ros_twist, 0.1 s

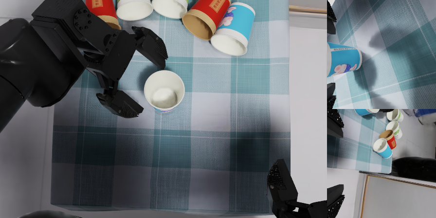R 265 -233 173, 81 11 -58, 15 -99 2, 82. L 387 13 52, -25 -56 -79, 91 -41 0, 82. Camera 159 -11 932, 22 1 -98, 4 -100 0

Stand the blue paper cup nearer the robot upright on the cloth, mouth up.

right_twist: {linear: {x: 0.000, y: 0.000, z: 0.000}, angular: {x: 0.00, y: 0.00, z: 0.00}}
right_gripper: {position: 0.082}
left_twist: {linear: {x: 0.036, y: 0.087, z: 0.117}, angular: {x: 0.00, y: 0.00, z: 0.00}}
left_gripper: {position: 0.082}
